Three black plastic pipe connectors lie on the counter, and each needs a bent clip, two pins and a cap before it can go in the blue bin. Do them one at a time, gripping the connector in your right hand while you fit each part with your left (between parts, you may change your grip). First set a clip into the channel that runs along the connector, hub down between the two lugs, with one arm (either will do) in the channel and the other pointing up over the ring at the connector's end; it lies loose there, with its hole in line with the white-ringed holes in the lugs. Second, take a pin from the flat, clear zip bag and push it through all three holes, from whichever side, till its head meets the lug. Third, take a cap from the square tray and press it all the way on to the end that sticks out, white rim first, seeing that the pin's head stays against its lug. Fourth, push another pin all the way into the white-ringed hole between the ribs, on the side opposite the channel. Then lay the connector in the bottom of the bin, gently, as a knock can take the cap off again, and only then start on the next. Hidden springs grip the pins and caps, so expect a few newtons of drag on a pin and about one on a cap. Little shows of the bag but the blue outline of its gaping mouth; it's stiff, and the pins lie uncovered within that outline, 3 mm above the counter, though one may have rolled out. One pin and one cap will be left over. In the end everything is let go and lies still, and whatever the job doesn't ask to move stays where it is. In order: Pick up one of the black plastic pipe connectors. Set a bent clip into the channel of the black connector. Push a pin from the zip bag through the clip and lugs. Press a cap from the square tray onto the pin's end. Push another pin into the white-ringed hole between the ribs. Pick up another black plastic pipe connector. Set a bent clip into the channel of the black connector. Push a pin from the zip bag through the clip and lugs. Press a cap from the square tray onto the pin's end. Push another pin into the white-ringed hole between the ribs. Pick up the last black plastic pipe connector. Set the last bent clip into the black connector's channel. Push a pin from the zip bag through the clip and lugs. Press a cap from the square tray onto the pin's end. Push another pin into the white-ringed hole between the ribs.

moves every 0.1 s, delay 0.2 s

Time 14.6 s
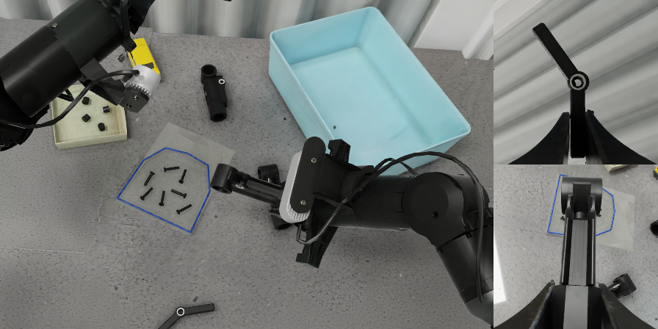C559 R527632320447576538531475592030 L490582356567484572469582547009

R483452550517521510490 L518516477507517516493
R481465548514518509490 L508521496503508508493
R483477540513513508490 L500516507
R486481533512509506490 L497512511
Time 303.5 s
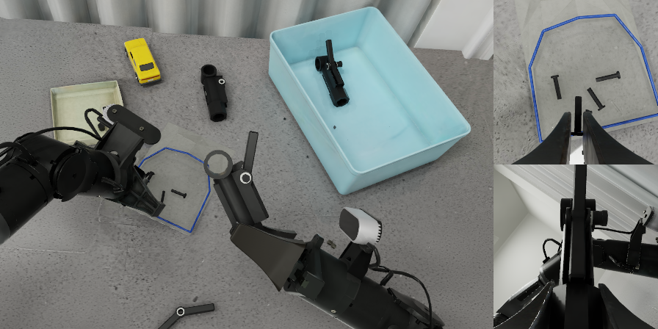C559 R511616300412474539501583556030 L477656335530587538580498441007

L504440448508520489495
L515444444510522488495
L526451442510522488495
L534457440509522487495
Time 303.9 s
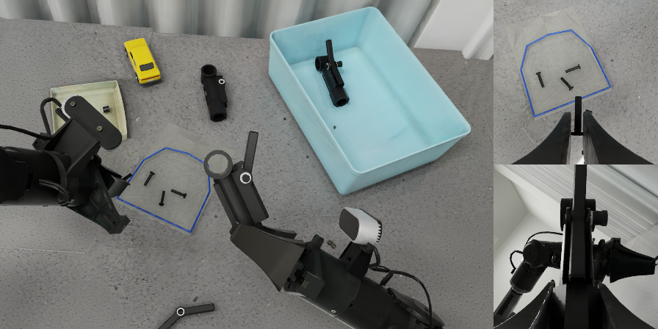C559 R511616300412474539501583556030 L474635322545580539569496427007

L539465448506520488495
L542470458504517489495
L541477481502510493495
L541479500500504494495
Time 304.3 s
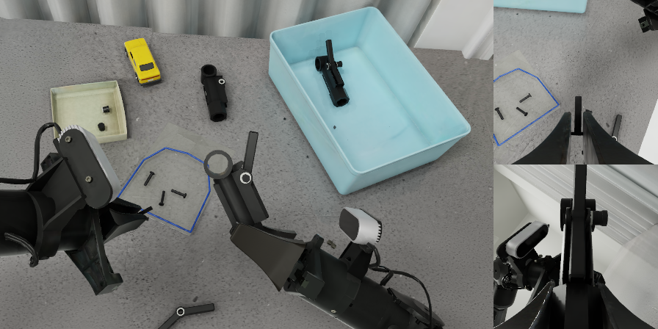C559 R511616300412474539501583556030 L484621304563570535548500413007

L534485512499500496495
L528493515498499498495
L518497511
L512497507
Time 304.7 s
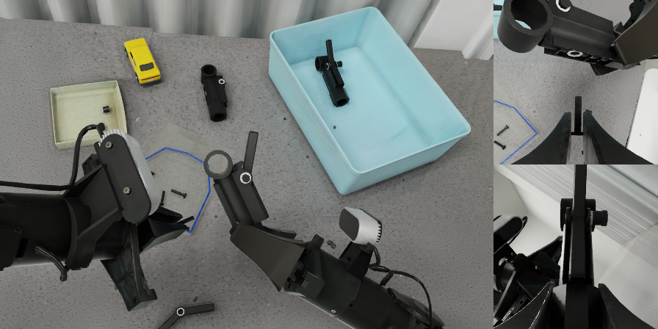C559 R511616300412474539501583556030 L495615301568566531542500409007

L508497505
L506497505
L506497505
L506497506
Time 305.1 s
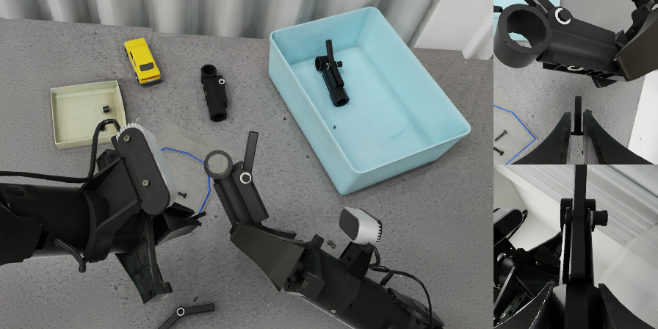C559 R511616300412474539501583556030 L498615302568567531542499409007

L506497505
L506498505
L506498505
L506498505
L506498505
L506498505
L506498505
L505498504
L503498502
L501498501
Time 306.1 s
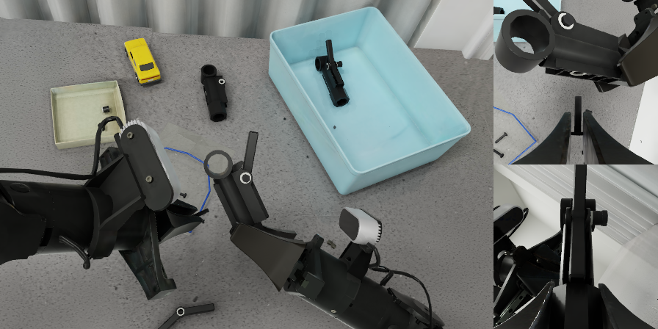C559 R511616300412474539501583556030 L499615303568566531542499409007

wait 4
L502499500
L504499501
L506498502
L507498502
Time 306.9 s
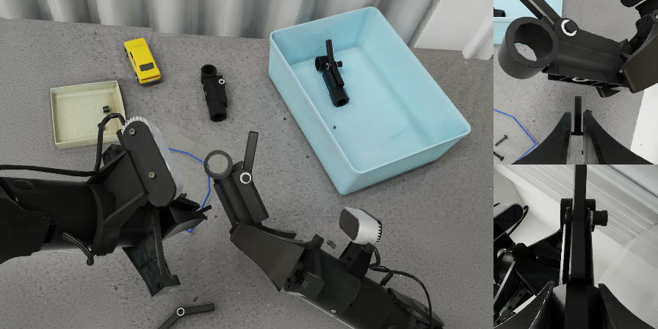C559 R511616300412474539501583556030 L499614304569566531543499410007

L506498501
L504498501
L502499501
hold
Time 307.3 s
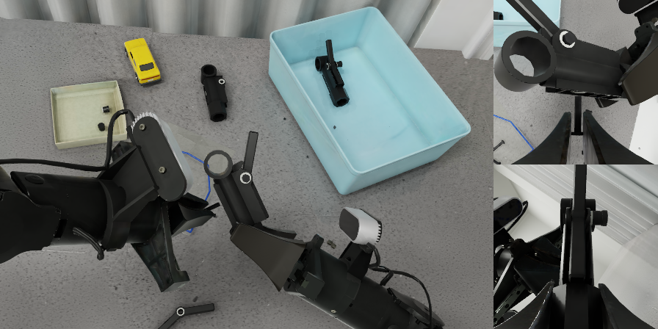C559 R511616300412474539501583556030 L501614304569566530542497409007

hold
hold
hold
hold
L500499501
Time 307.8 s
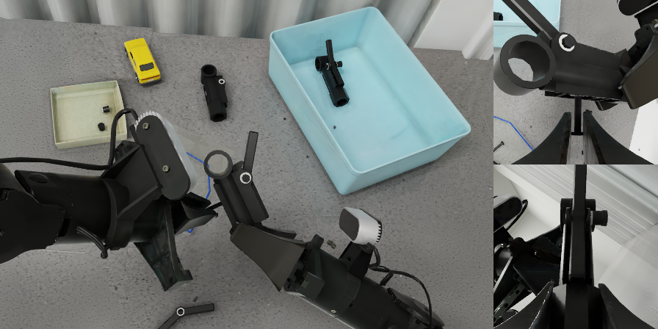C559 R511616300412474539501583556030 L502614304569566530542497409007

L501498501
L501499501
L502499501
L502500501
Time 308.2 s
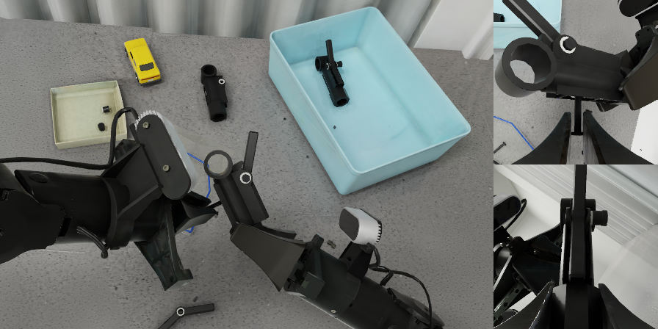C559 R511616300412474539501583556030 L502613305569566531543498410007

L502500500
L502500500
L502499500
L503499500
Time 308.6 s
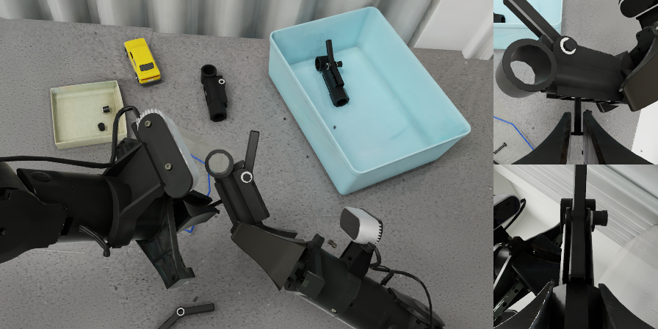C559 R511616301412474540501583556030 L502613305569566531543498410007

L502500500
L502500500
L502500500
hold
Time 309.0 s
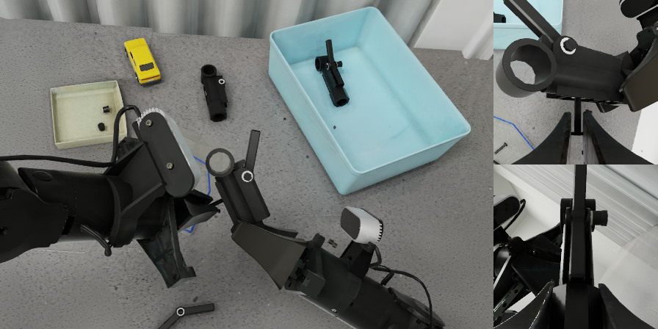C559 R511616301412474540501583556030 L503613305568566532543499410007

L502500500
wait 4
L496502497
L491504494
L487506493500499500495
L484505493
R501498502 L486502495
R501498502 L490500497
R501498502 L494498499
